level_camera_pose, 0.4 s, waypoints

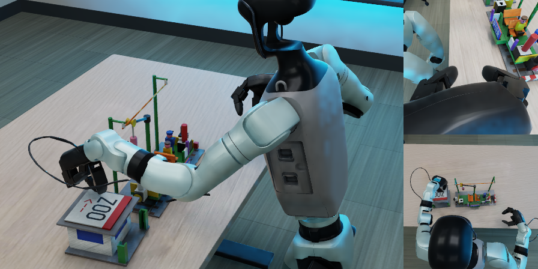R 120 727 1379, -37 63 -68, -88 0 48, 36, tips -12 59 127, -12 104 125, -47 42 56. L -226 755 1076, 20 97 -12, -59 22 78, 9, tips 9 73 123, 9 89 127, 46 40 54. Camera 861, 0 50 87, 100 0 0
R530682595463563432412500548036t500500500i500500500m500500500 L444689519520597488441522578009t500500500i500500500m500500500

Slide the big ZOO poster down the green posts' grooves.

R530682595463563432412500548043t500501500i500499500 L439688514512598485455519587000t499505498i499495498
